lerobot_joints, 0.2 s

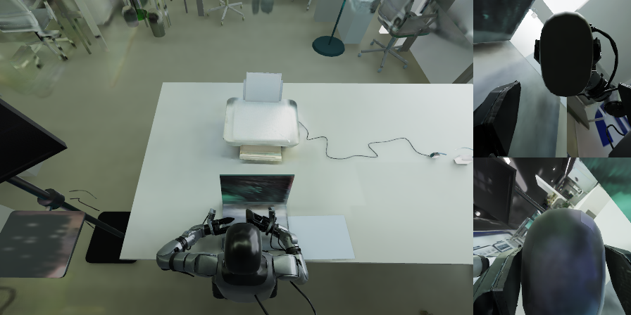R joints -5 -22 9 -6 65 33 54, 224 -20 137, 34 90 27, 63 -1 -77, 64. L joints -18 72 -53 -11 -93 -3 -52, 197 56 119, 24 -97 9, -65 -9 76, 79. Camera -92 21 1204, 51 2 -86, 3 -100 -1
{"right_j1.pos": -4.8, "right_j2.pos": -22.2, "right_j3.pos": 8.8, "right_j4.pos": -5.5, "right_j5.pos": 65.1, "right_j6.pos": 33.1, "right_j7.pos": 54.2, "right_grip.pos": 80, "left_j1.pos": -17.9, "left_j2.pos": 72.3, "left_j3.pos": -53.0, "left_j4.pos": -10.8, "left_j5.pos": -92.9, "left_j6.pos": -3.1, "left_j7.pos": -51.8, "left_grip.pos": 99}

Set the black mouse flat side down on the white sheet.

{"right_j1.pos": -3.1, "right_j2.pos": -25.2, "right_j3.pos": 7.0, "right_j4.pos": -5.9, "right_j5.pos": 66.1, "right_j6.pos": 34.0, "right_j7.pos": 55.4, "right_grip.pos": 28, "left_j1.pos": -15.1, "left_j2.pos": 78.3, "left_j3.pos": -50.9, "left_j4.pos": -14.0, "left_j5.pos": -93.8, "left_j6.pos": -5.3, "left_j7.pos": -51.1, "left_grip.pos": 100}
